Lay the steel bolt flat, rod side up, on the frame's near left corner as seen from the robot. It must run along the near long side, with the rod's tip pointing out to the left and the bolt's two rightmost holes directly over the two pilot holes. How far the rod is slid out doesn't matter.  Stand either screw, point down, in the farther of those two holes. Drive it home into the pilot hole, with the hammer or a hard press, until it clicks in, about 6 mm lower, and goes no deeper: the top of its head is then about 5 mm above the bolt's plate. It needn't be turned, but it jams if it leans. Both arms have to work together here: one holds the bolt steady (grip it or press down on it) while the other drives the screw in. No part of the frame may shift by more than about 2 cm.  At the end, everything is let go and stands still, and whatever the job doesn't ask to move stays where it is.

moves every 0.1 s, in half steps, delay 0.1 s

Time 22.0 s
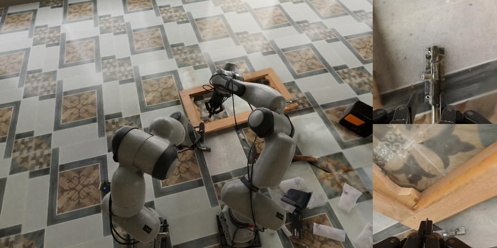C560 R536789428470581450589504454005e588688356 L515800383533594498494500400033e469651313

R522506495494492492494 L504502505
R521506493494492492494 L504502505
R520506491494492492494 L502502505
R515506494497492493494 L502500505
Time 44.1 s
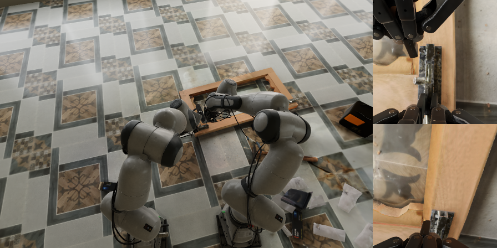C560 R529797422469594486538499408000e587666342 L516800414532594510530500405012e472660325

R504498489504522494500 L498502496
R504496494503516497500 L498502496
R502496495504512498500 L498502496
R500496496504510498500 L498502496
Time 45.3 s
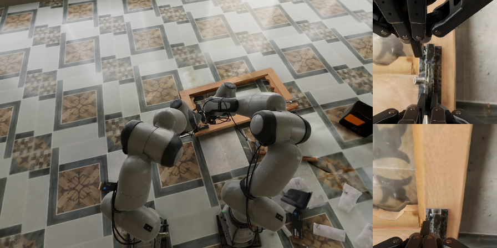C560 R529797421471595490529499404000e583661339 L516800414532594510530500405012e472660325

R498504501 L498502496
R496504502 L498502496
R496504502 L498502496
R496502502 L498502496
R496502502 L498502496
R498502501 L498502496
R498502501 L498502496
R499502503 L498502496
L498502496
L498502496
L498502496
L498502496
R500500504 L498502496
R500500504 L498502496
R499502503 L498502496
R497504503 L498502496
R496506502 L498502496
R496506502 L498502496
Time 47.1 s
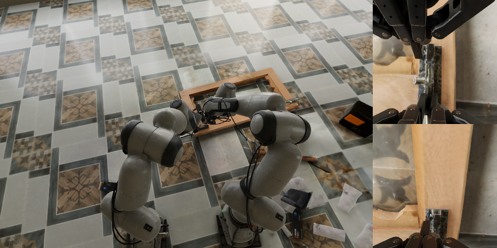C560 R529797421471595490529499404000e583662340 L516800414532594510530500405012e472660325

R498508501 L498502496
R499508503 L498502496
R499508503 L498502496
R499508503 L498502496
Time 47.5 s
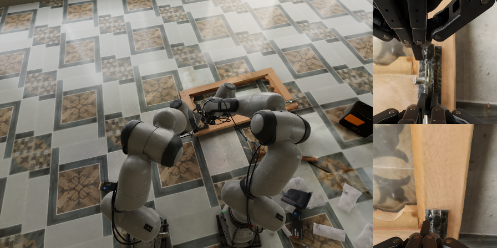C560 R529798421470595490529499404000e584663340 L516800414532594510530500405012e472660325

R502508504 L498502496
R502510504 L498502496
R502510504 L498502496
R503510503 L498502496
R503510503 L498502496
R503510503 L498502496
R503510503 L498502496
R503510503 L498502496
R503508503 L498502496
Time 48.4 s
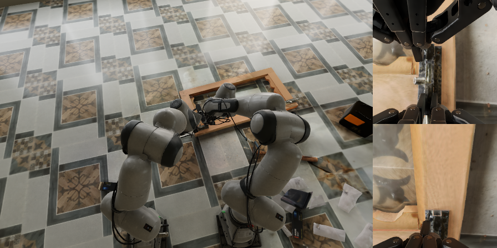C560 R528799421470595490529499404000e584663341 L515800414532594511530501405012e472660325

R503508503 L498502495
R505508502 L498502495
R504508500 L498502495
R504508500 L498502495
R505510498 L498502495
R505514496 L498502495
R506516493 L498502495
R506520489 L498502495
R506526484 L498502495
R509530481 L498502495
R509534476 L498502495
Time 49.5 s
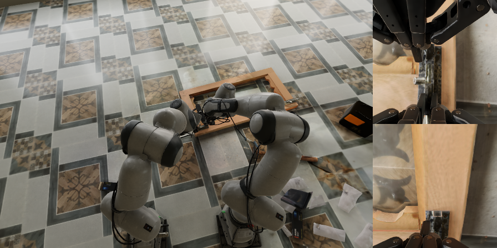C560 R528799421470595490529500404000e583663341 L515800414532594511530501405012e471660325

R509538472 L498502495
R510542469 L498502496
R512546464 L498502496
R513542459 L498502496
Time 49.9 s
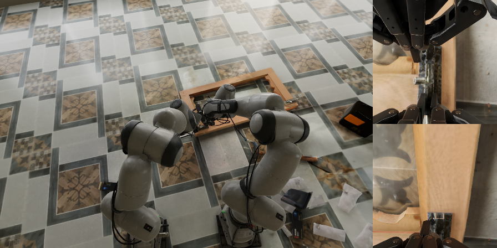C560 R528800422470595493528502404000e583663341 L515800414532594511530501405012e471660325

R513542455 L498502496
R514544452 L498502496
R514546452 L498502496
R515548450495496498500 L498502496
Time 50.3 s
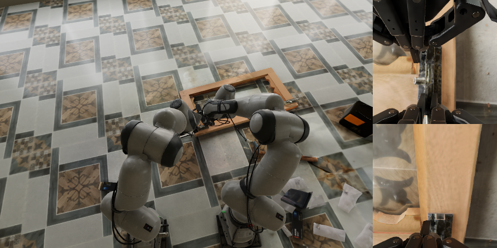C560 R528800422470595493528502404000e583663341 L515800414532594511530501405012e471660325

R515548450495496498500 L498502496
R515548450495496498500 L498502496
R515548450495496498500 L498502496
R515548450493496499500 L498502496
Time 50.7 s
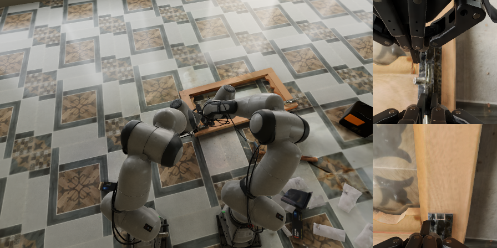C560 R528800422470595494528503404000e583663341 L515800414532594511530501405012e471660325

R515548450493496499500 L498502496
R515548450493496499500 L498502496
R515548450493496499500 L498502496
R515548450493496499500 L498502496
R514538457493496499500
R512526464492496497500 L499500498
R512510473492496497500 L499498498
R512494482492498497500 L500496500
R515476489492498497500 L500496500498500501520
R517456499492498497500 L500494500498500501520
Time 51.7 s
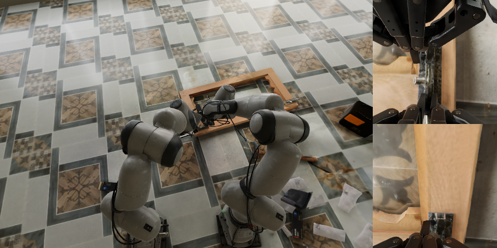C560 R528800422470595494528503404000e583663341 L515800414532594511530501405012e471660325

R525442507493498499500 L500494500498500501519
R529428511495498498500 L502488505500500500510
R532426508 L503470507
R533426505 L501452508
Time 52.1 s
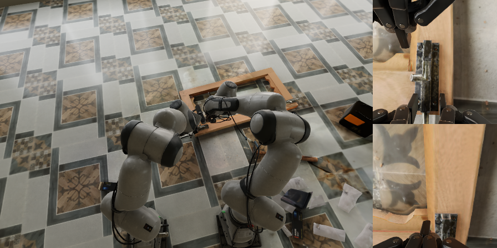C560 R532795426471595493528502404000e584662340 L515801413532594510530500405032e471660325

R530436498494498501500 L496438506
R525446493494498501500 L491428504
R517454490495498502500 L488426499
R511460486495498502500 L489432496
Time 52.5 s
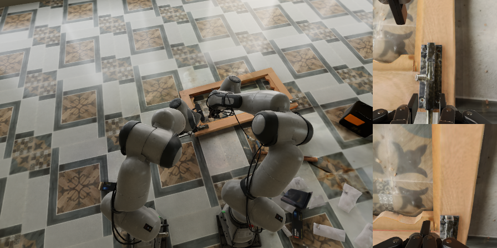C560 R536790429472596494528502404000e585661338 L514797414532594511530501405032e470658323

R509464485495498502500 L490440493
R506466484495498502500 L492448492
R506466484495498502500 L492454492
R506466484495498502500 L491456495
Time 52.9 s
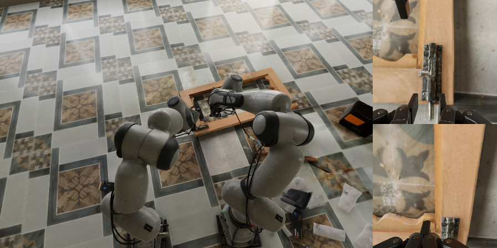C560 R538789430471596494528502404000e585661338 L512792413532594511530501405032e468655320

R506464484495498502500 L491456495
R508464483493498503500 L492454497
R505466482493498503500 L495458498
R503468481495498502500e490482483 L499464498
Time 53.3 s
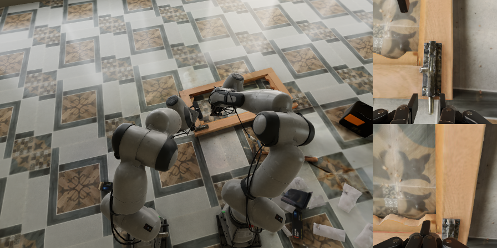C560 R539788431471596494528502404000e585661338 L511790413532594511530501405032e467654319

R498472481495498502500e488482483 L499468498
R497474479494498501500 L502472499
R499474478494498501500 L502472499
R499474478494498501500 L503472501
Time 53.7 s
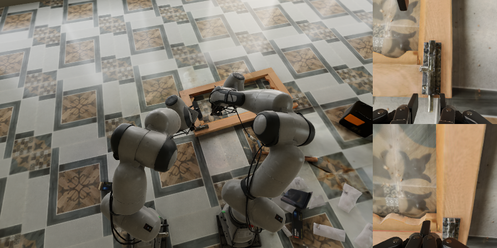C560 R539787431470595493528502404000e585660337 L510790412532594511530501405032e467653318

R502476484 L503472501
R501484488 L503480501
R501492493 L503490501
R501502493
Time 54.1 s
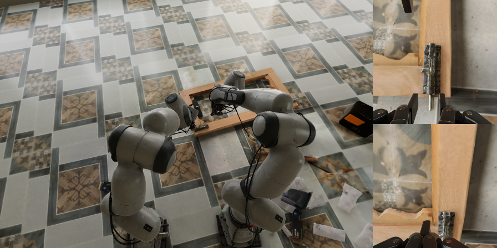C560 R539783429470595491529500404000e584659336 L511785412532594510530500405032e466652316

R500506496 L500506500
R500508496 L500506500
R501508497 L498506501
R500506500 L499506503
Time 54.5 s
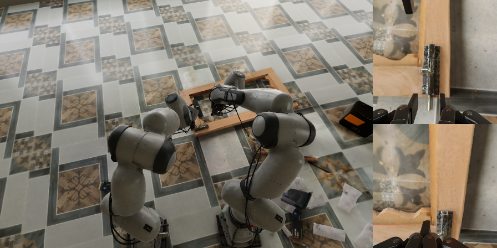C560 R539784428471595490529499404000e584658335 L511786412532594510530500405032e466652316

L499504503
R499502503 L500504504
R498500505 L500504504
R498500505 L500504504
R498500505 L500504504
R498500505 L500502504
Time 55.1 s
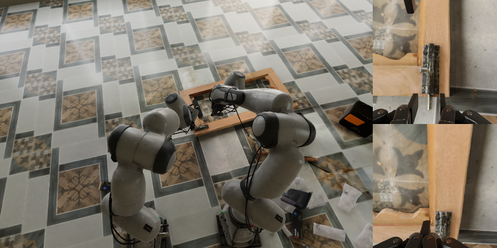C560 R539784428471595490529499404000e584658335 L511786412532594510530500405032e466652316

R498500505 L500502504
R498500505 L501500506
R497502503 L501500506
L502500505
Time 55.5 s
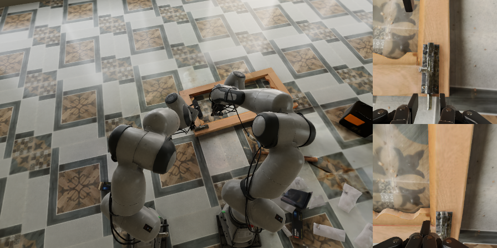C560 R539784428471595491529499404000e584658335 L510786412532594510530500405032e466652316

L502500505
L501500506
L500500504
hold
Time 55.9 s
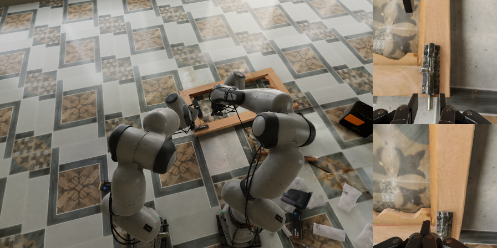C560 R539784429471595491529500404000e584658335 L511786412532594510530500405032e466652316

hold
hold
hold
hold
hold
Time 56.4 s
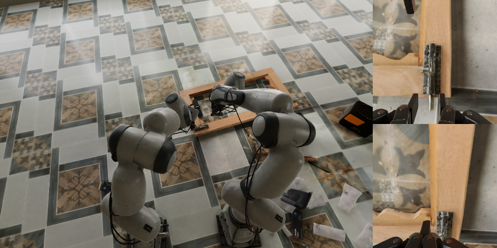C560 R539784428470595491529500404000e584659336 L511786412532594510530500405032e466652317

hold
hold
hold
hold
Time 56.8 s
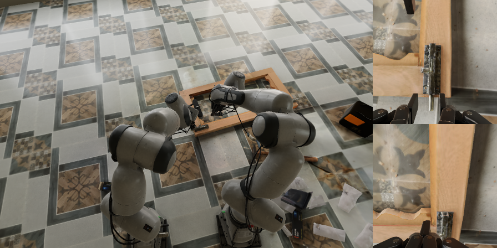C560 R539784428470595491529500404000e584659336 L511786412532594510530500405032e466652317

hold
hold
hold
hold
